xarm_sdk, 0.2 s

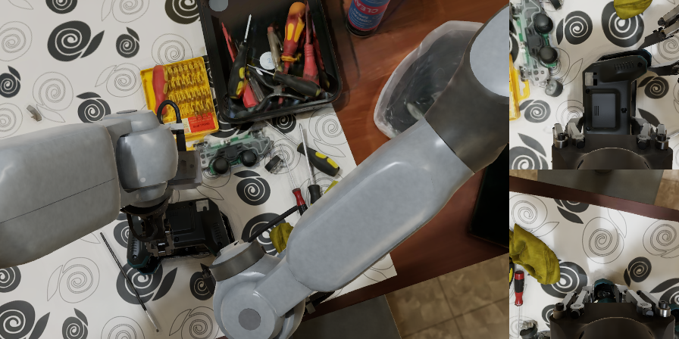R 296 27 33, 24 5 -97, -20 98 0, 31. L 374 104 43, -14 3 -99, -97 18 14, 71. Camera 231 11 999, 19 -6 -98, -33 -95 0
right.set_servo_cartesian([296.3, 26.6, 32.9, -180.0, 14.0, -168.7])
right.set_gripper_position(299)
left.set_servo_cartesian([374.2, 104.1, 42.8, 171.9, 0.1, -100.4])
left.set_gripper_position(674)

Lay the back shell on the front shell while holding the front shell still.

right.set_servo_cartesian([296.3, 26.5, 33.0, -180.1, 14.0, -168.8])
right.set_gripper_position(272)
left.set_servo_cartesian([371.7, 97.3, 40.7, 172.0, 0.1, -101.8])
left.set_gripper_position(611)
